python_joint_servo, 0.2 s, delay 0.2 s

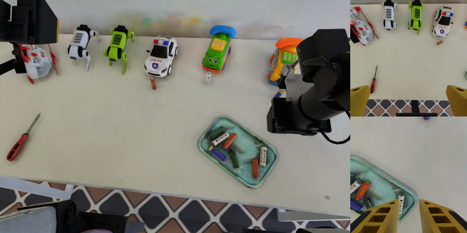R joints 5 80 51 -51 1 4, 257 -208 88, 17 0 -99, 2 -100 0, 23. L joints 13 78 97 -83 7 10, 276 274 312, 45 -1 -89, 1 -100 2, 94. Camera 36 -1 545, 44 7 -89, 9 -100 -4
right.servo_j([0.093, 1.400, 0.888, -0.894, 0.019, 0.077])
right.gripper.move(0.023)
left.servo_j([0.223, 1.353, 1.688, -1.455, 0.117, 0.183])
left.gripper.move(0.094)

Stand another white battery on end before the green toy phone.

right.servo_j([0.100, 1.756, 1.211, -1.325, -0.071, 0.255])
right.gripper.move(0.022)
